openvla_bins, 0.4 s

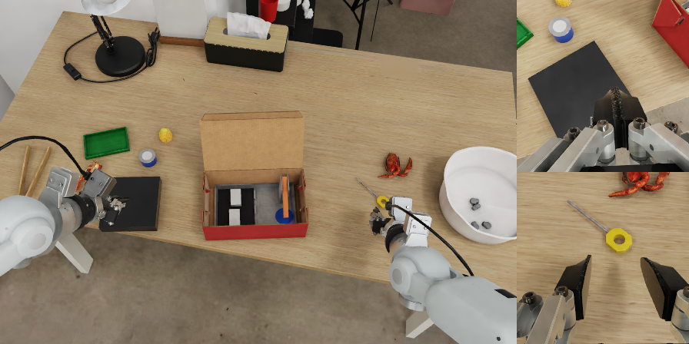R 299 92 1082, 8 -25 96, 99 9 -6, 44. L -284 62 992, 27 -6 96, 89 39 -23, 0. Camera 1049, 0 -48 -88

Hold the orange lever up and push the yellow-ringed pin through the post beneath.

132 126 136 131 129 131 117 129 128 128 128 128 128 0
